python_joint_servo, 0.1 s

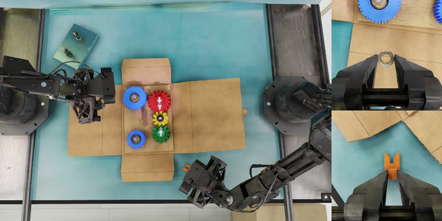R joints 47 21 22 -38 48 105, -225 -127 19, 26 39 -88, 85 -53 2, 11. L joints -2 -15 45 5 44 -13, 1 169 105, 5 -27 -96, -99 -14 -1, 24. Camera -160 -29 823, 18 0 -98, 0 -100 0
right.servo_j([0.817, 0.369, 0.390, -0.669, 0.839, 1.831])
right.gripper.move(0.011)
left.servo_j([-0.036, -0.263, 0.780, 0.081, 0.760, -0.229])
left.gripper.move(0.024)

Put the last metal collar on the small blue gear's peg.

right.gripper.move(0.000)
left.servo_j([-0.107, -0.188, 0.701, 0.079, 0.739, -0.217])
left.gripper.move(0.000)
